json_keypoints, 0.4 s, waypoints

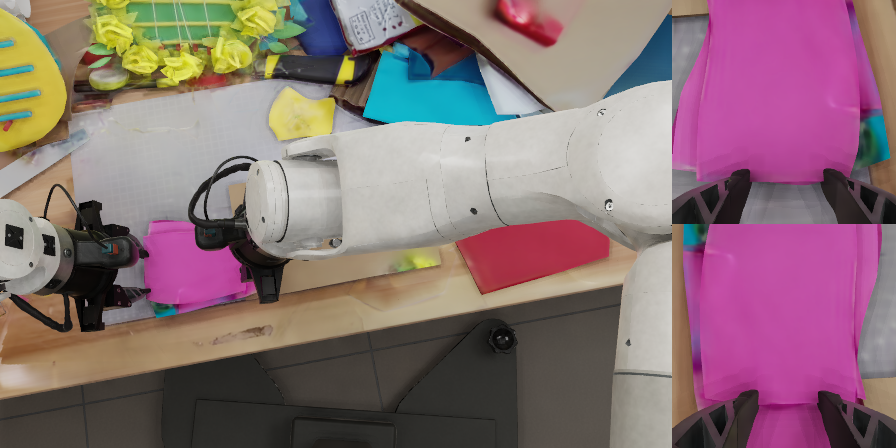R 306 113 28, -4 36 -93, 99 12 1, 35. L 285 250 29, 3 -37 -93, -100 -9 0, 40. Camera 142 -3 893, 23 1 -97, 0 -100 -1
{"right": {"points": [310.4, 69.6, 140.3, 278.6, 109.4, 28.2, 333.3, 116.2, 28.6]}, "left": {"points": [280.7, 293.9, 140.6, 254.8, 247.3, 29.0, 314.3, 252.4, 29.0]}}

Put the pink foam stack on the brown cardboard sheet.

{"right": {"points": [316.6, 47.4, 140.5, 283.8, 88.2, 29.1, 338.2, 95.2, 29.2]}, "left": {"points": [287.7, 267.8, 140.8, 261.9, 220.2, 29.6, 321.0, 225.2, 29.7]}}
